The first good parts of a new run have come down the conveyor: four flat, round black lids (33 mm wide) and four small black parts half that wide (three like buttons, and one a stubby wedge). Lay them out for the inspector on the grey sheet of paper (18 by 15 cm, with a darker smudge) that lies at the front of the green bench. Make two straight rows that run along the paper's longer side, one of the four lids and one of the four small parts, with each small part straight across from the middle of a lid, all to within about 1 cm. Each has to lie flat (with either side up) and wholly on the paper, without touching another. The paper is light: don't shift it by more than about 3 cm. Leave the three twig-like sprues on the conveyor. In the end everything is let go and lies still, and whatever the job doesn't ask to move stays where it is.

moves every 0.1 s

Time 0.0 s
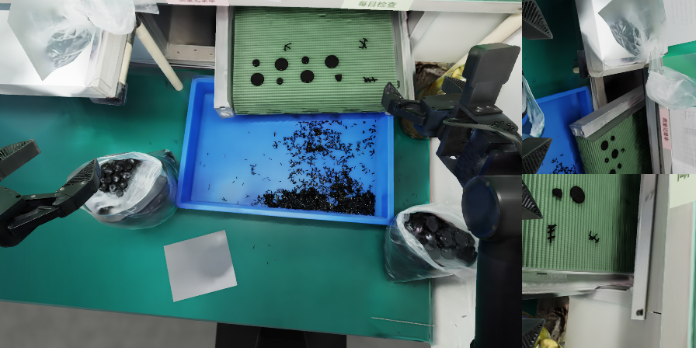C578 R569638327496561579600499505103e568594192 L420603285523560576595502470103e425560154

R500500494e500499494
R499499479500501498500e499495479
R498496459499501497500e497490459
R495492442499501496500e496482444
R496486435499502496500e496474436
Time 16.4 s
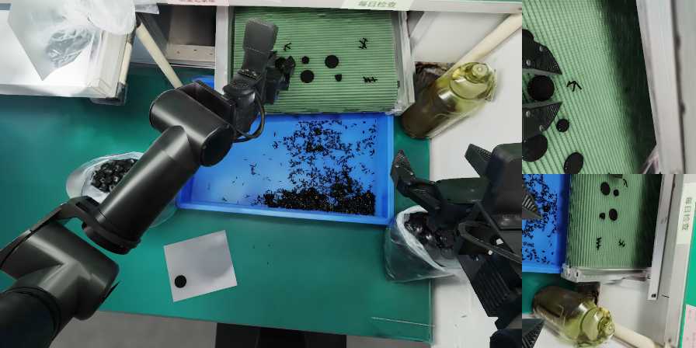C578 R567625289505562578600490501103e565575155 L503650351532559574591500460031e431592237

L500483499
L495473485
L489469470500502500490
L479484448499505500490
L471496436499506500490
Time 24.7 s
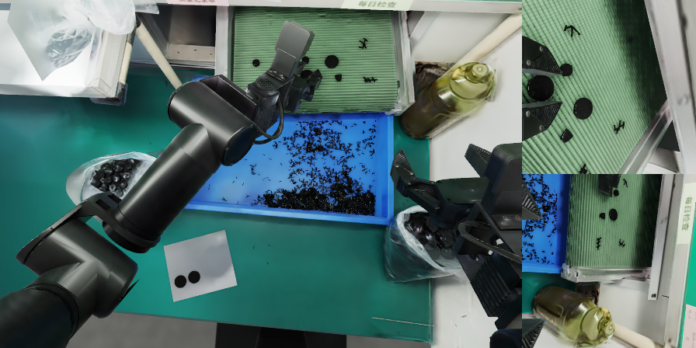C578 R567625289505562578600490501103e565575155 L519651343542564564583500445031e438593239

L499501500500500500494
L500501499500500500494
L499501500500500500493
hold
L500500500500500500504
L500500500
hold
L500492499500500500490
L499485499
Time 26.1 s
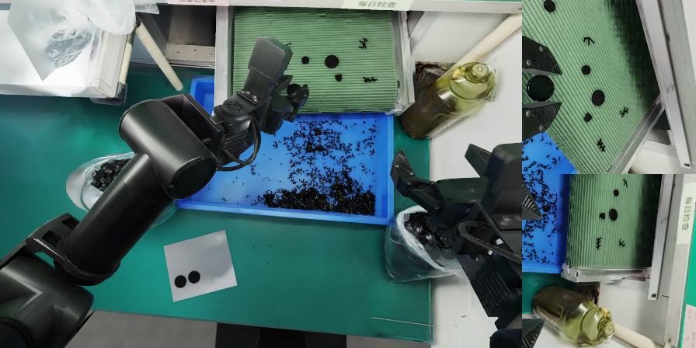C578 R567625289505562578600490501103e565575155 L509639324546563562580500440031e421591226

L463515432499506501490
L462519432499506501490
L463521431498506501490
L462524431498507502490e458464453
L463524431498507502490e463460458
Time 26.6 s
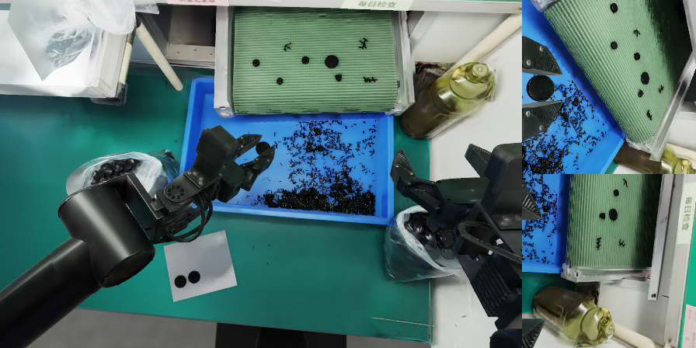C578 R567625289505562578600490501103e565575155 L491646294553563557573500432031e397577204

L463526430498506502490
L464527430498507502490
L464530430497507502490
L463530431497507501490
L464531432498507501490e492475481
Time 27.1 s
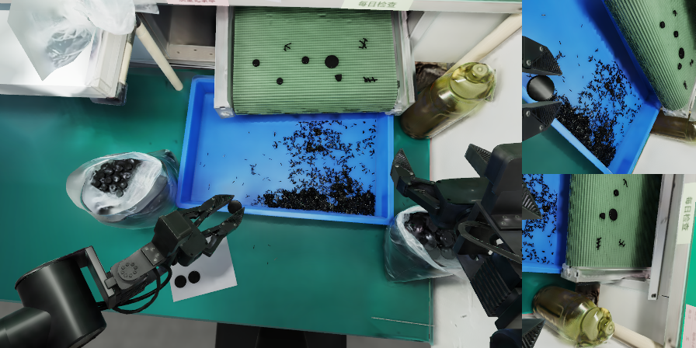C578 R567625289505562578600490501103e565575155 L474657263559563551565500424031e385560193

L464533433498507502490e498483480
L466535435498506502490
L466537438498506501490
L471539445498505501490
L475541454499504501490
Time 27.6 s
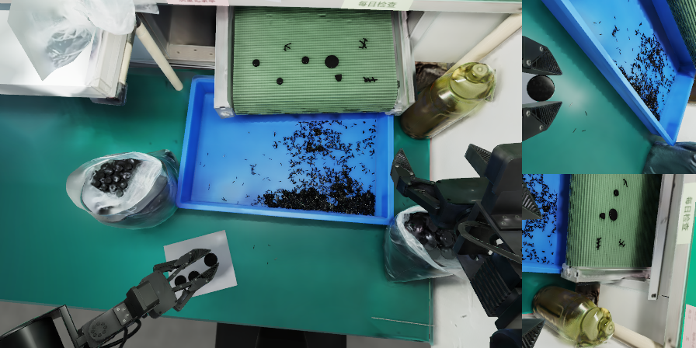C578 R567625289505562578600490501103e565575155 L458675233564564543556500417031e388559186

L483540469
L487540480500501501490
L494534491
L498530498e528530503
L501521502
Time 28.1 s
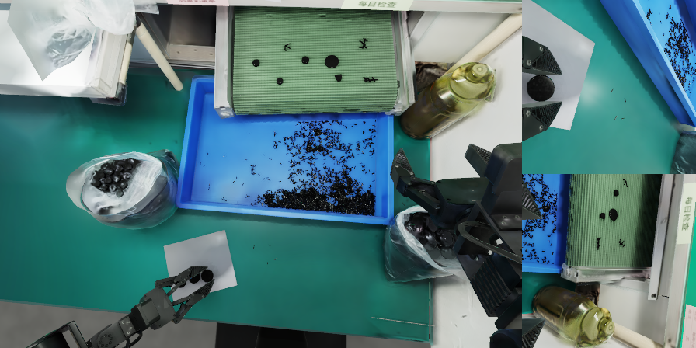C578 R567625289505562578600490501103e565575155 L453691223564565541554500416031e399572185

L501514505
L501507505501500500514
L503504503500501500512
L503501502500501499509
L502500501
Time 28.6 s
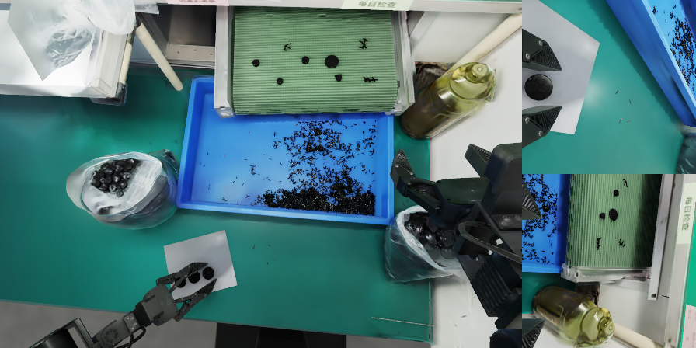C578 R567625289505562578600490501103e565575155 L453694224565565541553500415041e403576186

hold
L502500502
L502500502
hold
hold
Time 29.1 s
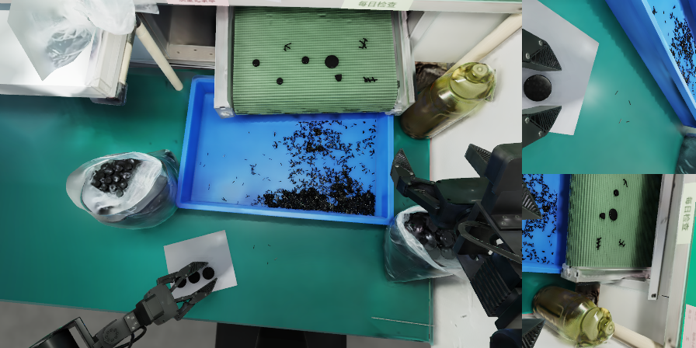C578 R567625289505562578600490501103e565575155 L453694225565564541554500416041e402575186

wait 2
L501490501
L501480501
L505462509500497500500
L512450517500494500500
L525447531501492498500
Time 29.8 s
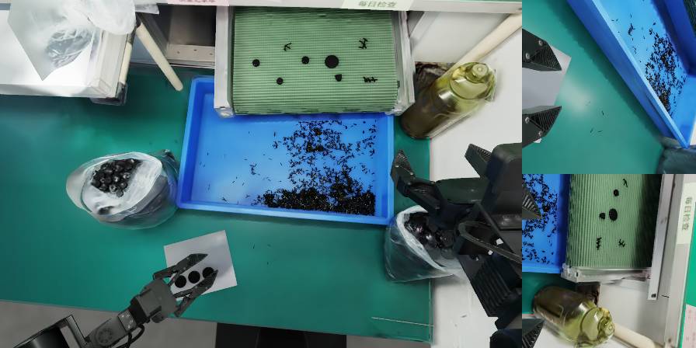C578 R567625289505562578600490501103e565575155 L457679233562564546559501420041e393564182

L531453539500490498500
L536459549501489498500
L538463553502489498500e511503487
L539467558502488498500e521515485
L539469560503486497500
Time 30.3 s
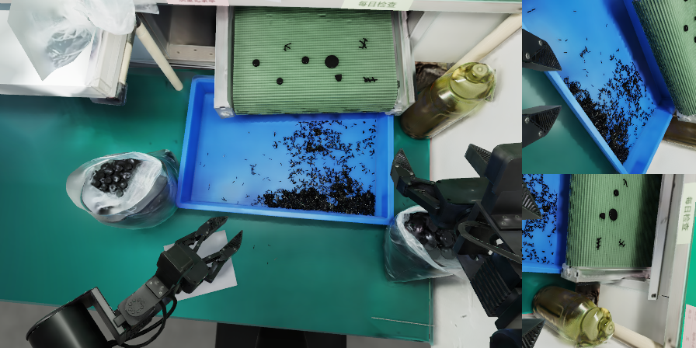C578 R567625289505562578600490501103e565575155 L475662257552563558574500433041e395563179

L541470564503486497500
L542473565503487498500
L543473568504488498500
L543475568504489497500
L544476569504489497500
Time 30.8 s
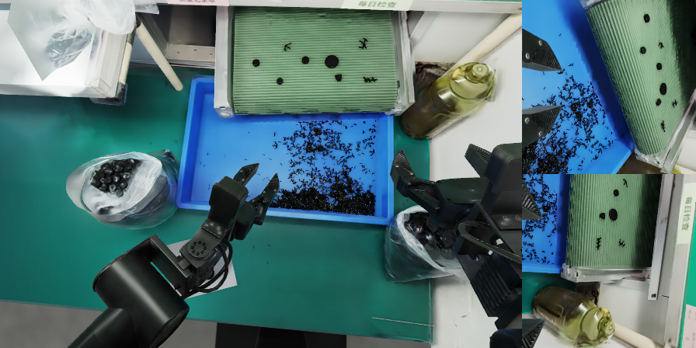C578 R567625289505562578600490501103e565575155 L495653287539561569587500451041e416582183

L543478569503489498500e562539533
L544481569503490498500e561534542
L544482569503490498500
L544485568503492499500
L544486568503492499500
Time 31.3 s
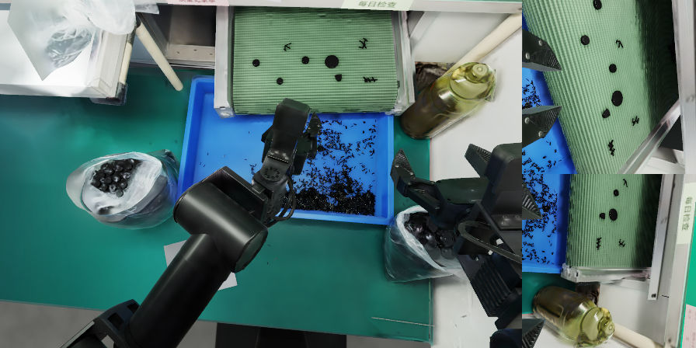C578 R567625289505562578600490501103e565575155 L516647318528558577594500466041e444595203

L538490561502493499500e537505563
L535491553501495499500e517500569
L522493542502497501500
L515492532503498501500
L508497514
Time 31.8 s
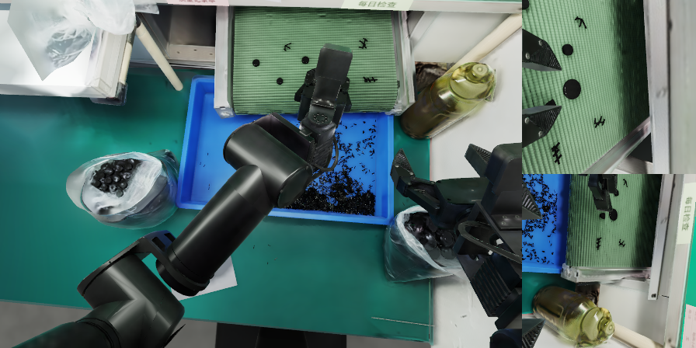C578 R567625289505562578600490501103e565575155 L529645338522557579596499473041e454595227

L502498506
Le497500505
hold
hold
hold
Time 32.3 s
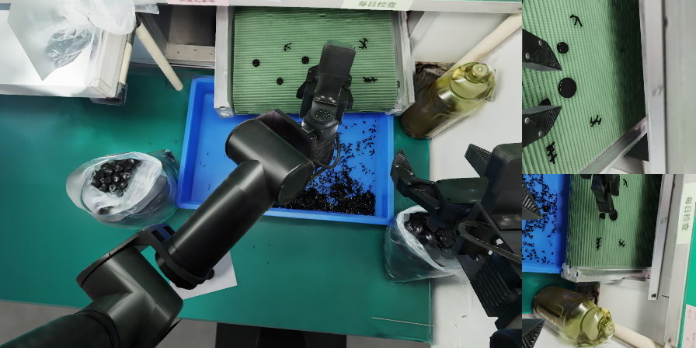C578 R567625289505562578600490501103e565575155 L529644338522556580596500473041e454595229

hold
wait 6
L502500507
L504502514
L507502521
L508503525e502491533
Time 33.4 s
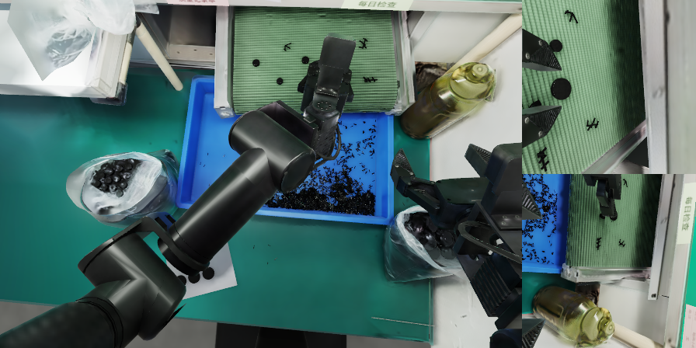C578 R567625289505562578600490501103e565575155 L531647343522557579596499474041e455594234

L507503524e501490532
L504504523
L503505516
L504506510
L503505506e498494515
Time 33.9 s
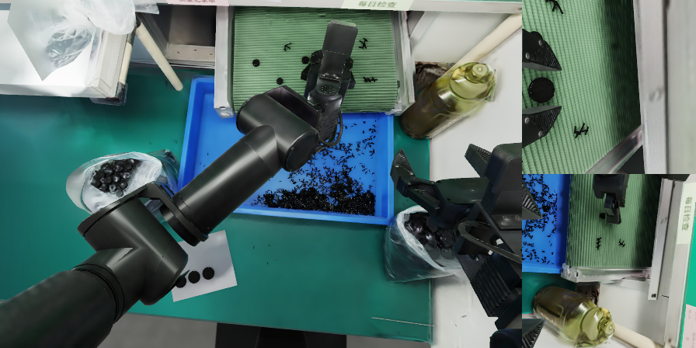C578 R567625289505562578600490501103e565575155 L532650351522557579597499474041e456590245

L502504503e496495513
L500501503
L500501501
L500500500500500500483
L500500500500500500483e497498505
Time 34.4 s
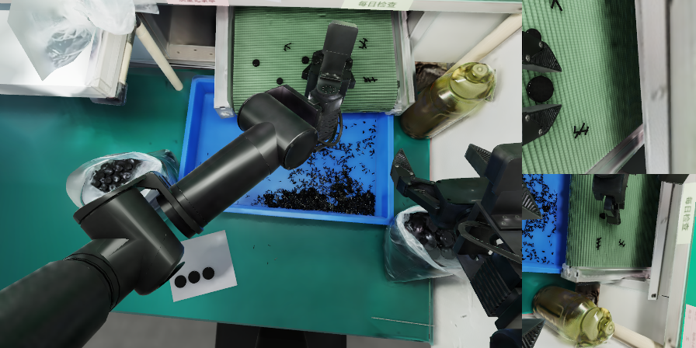C578 R567625289505562578600490501103e565575155 L533651352522556580597499474035e455589248

L500501500500501500486e497498505
L500501500500501501493
L499501500499500501493
L500501499499500500493
L500501499500500500504
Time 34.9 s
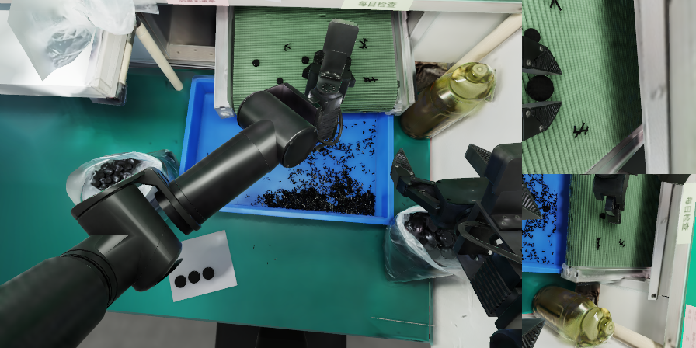C578 R567625289505562578600490501103e565575155 L533651352522557579596500473031e455589249

L500501499500500500490
hold
L500501500500500500504
L500492499500500500490
L499484498500500500488
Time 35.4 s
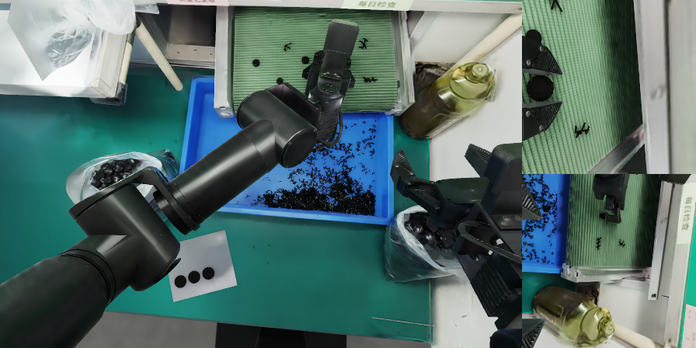C578 R567625289505562578600490501103e565575155 L533649351522557579596500473031e452589248

L492472485500501499490
L484468472500503499490e457506490
L472480453501505500490e442507478
L465493440502507501490
L462507430500509500490
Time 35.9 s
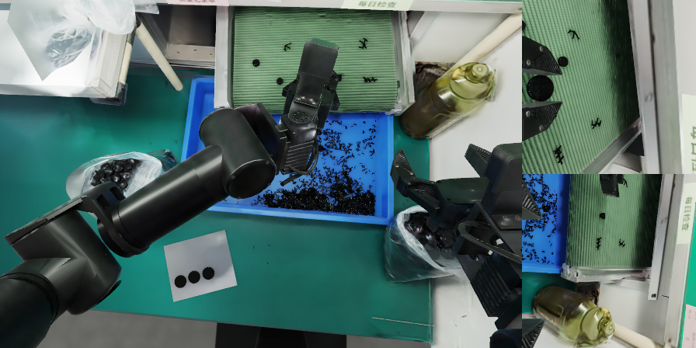C578 R567625289505562578600490501103e565575155 L522639332529556578594500465031e430591239

L462511430499509500490
L461514431499509501490e442488452
L462515431499510501490e446482452
L462519430499510500490
L461520431499511500490
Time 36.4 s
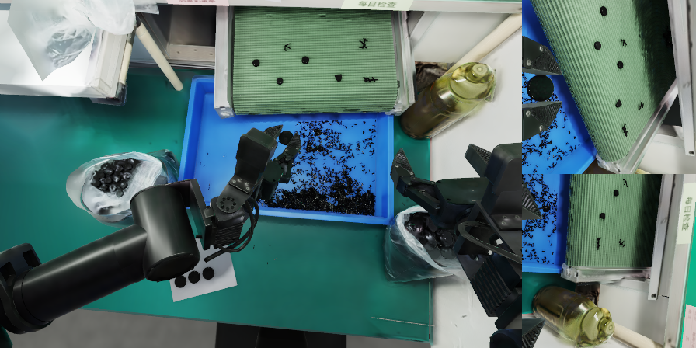C578 R567625289505562578600490501103e565575155 L503645299542555572586500449031e402583219

L462523429498512501490
L462523431499512502490e463465471
L463525431499512501490e471467473
L462528430498511501490
L462530432498512502490
